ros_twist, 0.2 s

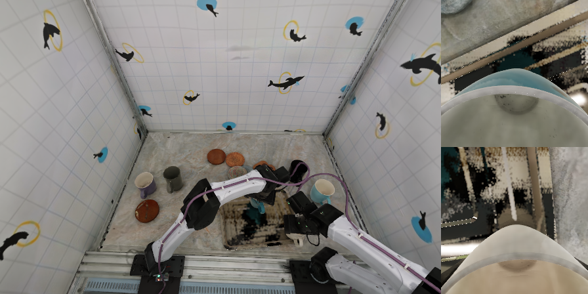R 150 -241 67, 24 -2 -97, -2 -100 2, 79. L 274 -100 69, 24 -2 -97, -27 -96 -5, 79. Camera -124 46 864, 66 3 -75, 4 -100 -1

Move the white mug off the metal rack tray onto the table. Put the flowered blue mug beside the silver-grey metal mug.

right_twist: {linear: {x: -0.005, y: -0.002, z: 0.013}, angular: {x: 0.00, y: 0.05, z: 0.02}}
right_gripper: {position: 0.038}
left_twist: {linear: {x: -0.001, y: 0.004, z: 0.016}, angular: {x: 0.04, y: 0.01, z: 0.03}}
left_gripper: {position: 0.037}
